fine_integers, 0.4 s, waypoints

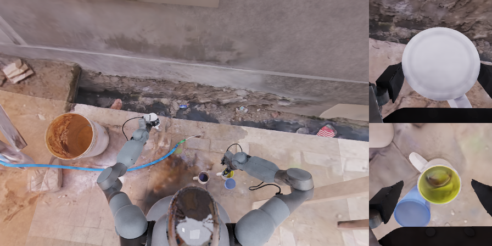R 358 -271 135, -1 9 -100, 73 -68 -6, 92. L 720 290 201, 73 -9 -68, -1 -99 13, 84. Camera 75 22 1609, 40 1 -92, 3 -100 0
35772,-27099,13514,-28081,-12139,-423,9175,71970,29043,20066,27750,666,11936,8353

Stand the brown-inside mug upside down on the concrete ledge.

35216,-29092,12649,-28311,-12894,-205,9217,73800,29821,19237,28229,362,12319,4302
